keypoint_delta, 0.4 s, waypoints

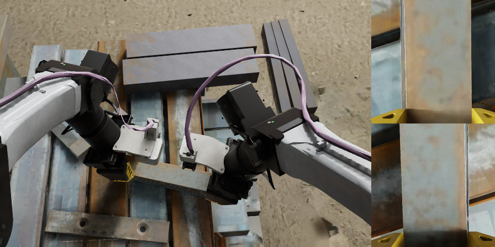R 55 684 274, -38 92 7, 24 3 97, 39. L -103 690 312, 40 91 -14, -24 -5 -97, 39. Camera 735, 0 86 50, 100 0 0

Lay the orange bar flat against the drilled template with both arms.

R457464491504499526482498450 L453467475511501537491499462
